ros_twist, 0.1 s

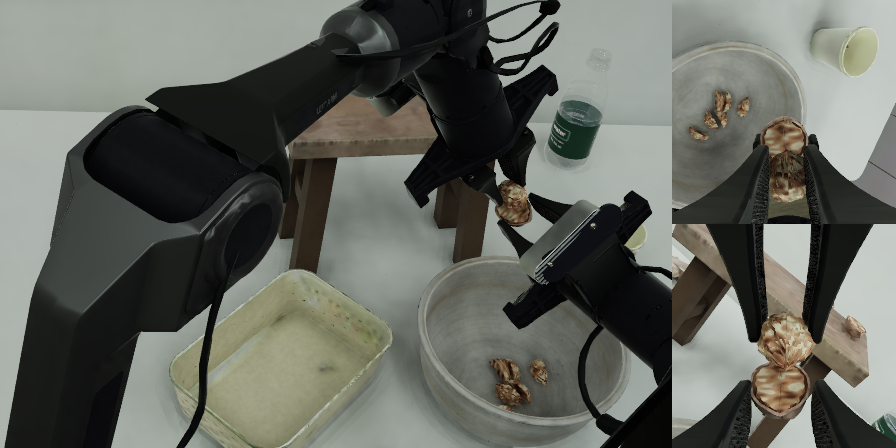R 322 -94 204, 92 34 -18, 38 -73 56, 31. L 332 -65 239, 16 -52 -84, 38 -75 54, 18. Camera -234 214 718, 72 -17 -68, -12 -98 13

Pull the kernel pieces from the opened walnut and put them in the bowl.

right_twist: {linear: {x: 0.011, y: -0.006, z: 0.008}, angular: {x: 0.07, y: 0.02, z: 0.01}}
right_gripper: {position: 0.019}
left_twist: {linear: {x: -0.010, y: 0.017, z: -0.008}, angular: {x: 0.00, y: 0.00, z: 0.00}}
left_gripper: {position: 0.009}
